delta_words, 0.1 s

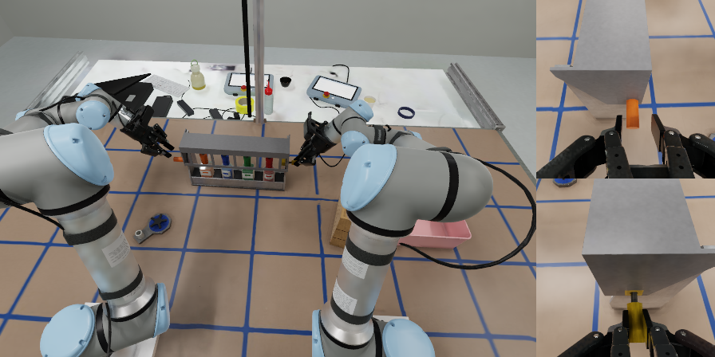R 123 806 734, -58 82 4, 6 0 100, 18. L -358 763 741, 64 77 -4, -6 0 -100, 36. Camera 949, 1 78 63, 100 -1 0

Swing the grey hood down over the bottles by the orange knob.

R left 5 away 1 tipaway 0 close 18 L right 0 tipaway 0 open 1
